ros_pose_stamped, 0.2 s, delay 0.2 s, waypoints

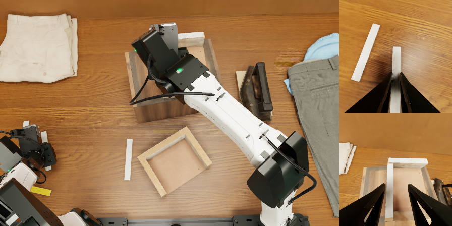R 436 24 238, 71 0 -71, 6 -100 6, 49. L 244 424 15, 53 12 -84, 25 -97 2, 17. Camera 27 23 907, 35 0 -94, -2 -100 -1
right_pose: {position: {x: 0.4362, y: 0.0237, z: 0.2376}, orientation: {x: 0.923, y: 0.038, z: 0.382, w: 0.017}}
right_gripper: {position: 0.0491}
left_pose: {position: {x: 0.2439, y: 0.4237, z: 0.0149}, orientation: {x: -0.951, y: -0.126, z: -0.280, w: 0.027}}
left_gripper: {position: 0.0166}

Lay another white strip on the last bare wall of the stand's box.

right_pose: {position: {x: 0.4040, y: -0.0957, z: 0.2576}, orientation: {x: 0.914, y: 0.030, z: 0.403, w: -0.022}}
right_gripper: {position: 0.0546}
left_pose: {position: {x: 0.2630, y: 0.3733, z: 0.1149}, orientation: {x: -0.946, y: -0.006, z: -0.322, w: 0.022}}
left_gripper: {position: 0.0088}
